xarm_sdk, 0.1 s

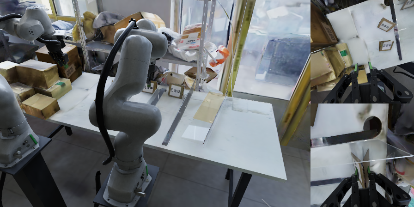R 700 -149 55, -1 0 -100, 100 -6 -1, 32. L 420 307 263, 21 -3 -98, -18 -98 0, 40. Camera -494 -577 775, 78 25 -57, 31 -95 0
right.set_servo_cartesian([700.1, -149.3, 54.6, -179.7, 0.0, 86.7])
right.set_gripper_position(313)
left.set_servo_cartesian([420.4, 307.4, 262.7, -179.7, -12.2, -10.3])
left.set_gripper_position(391)

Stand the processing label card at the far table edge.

right.set_servo_cartesian([700.4, -150.1, 51.6, -180.1, -0.1, 86.7])
right.set_gripper_position(627)
left.set_servo_cartesian([420.4, 307.3, 262.7, -179.7, -12.2, -10.3])
left.set_gripper_position(393)
